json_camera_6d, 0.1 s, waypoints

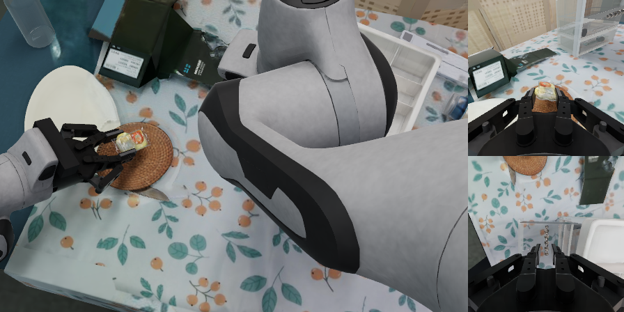R 74 -27 733, 3 38 92, 45 -83 33, 21. L -203 -18 880, 66 -29 69, 57 79 -22, 34. Camera 862, 0 -44 -90
{"right": {"position": [0.074, -0.027, 0.733], "rotation": [-0.895, -0.403, 0.192, 0.446, -0.831, 0.332], "gripper": 0.021}, "left": {"position": [-0.203, -0.018, 0.880], "rotation": [0.480, -0.545, -0.687, 0.573, 0.788, -0.225], "gripper": 0.034}}

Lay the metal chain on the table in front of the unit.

{"right": {"position": [0.081, -0.017, 0.757], "rotation": [-0.894, -0.405, 0.193, 0.448, -0.830, 0.333], "gripper": 0.021}, "left": {"position": [-0.202, -0.010, 0.893], "rotation": [0.479, -0.547, -0.687, 0.572, 0.788, -0.229], "gripper": 0.000}}
